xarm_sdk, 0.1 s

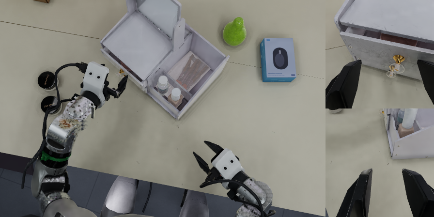R 232 -59 107, 45 78 -43, 86 -51 -1, 35. L 362 210 100, 86 -16 -48, -18 -98 0, 65. Camera 141 14 853, 21 6 -98, 28 -96 0
right.set_servo_cartesian([231.9, -58.9, 106.7, -178.9, -64.8, 58.6])
right.set_gripper_position(371)
left.set_servo_cartesian([362.5, 210.0, 99.5, 179.5, -61.1, -10.1])
left.set_gripper_position(693)

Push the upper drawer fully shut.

right.set_servo_cartesian([231.9, -58.9, 106.5, -178.8, -64.7, 58.6])
right.set_gripper_position(385)
left.set_servo_cartesian([363.8, 203.1, 99.5, 179.6, -61.5, -11.3])
left.set_gripper_position(705)
